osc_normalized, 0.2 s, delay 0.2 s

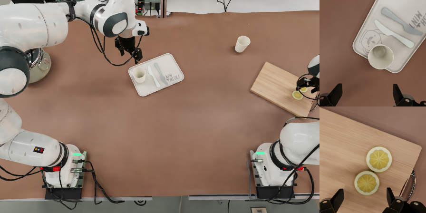R 348 -763 80, 0 0 -100, -23 -97 0, 78. L 475 195 209, -11 6 -99, -57 -82 1, 89. Camera -120 34 1040, 37 1 -93, 0 -100 -1

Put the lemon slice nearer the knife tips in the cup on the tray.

[0.000, 0.000, 0.000, 0.000, 0.000, 0.000, -0.73, -0.038, 0.338, 0.088, -0.009, -0.033, 0.178, -1.00]
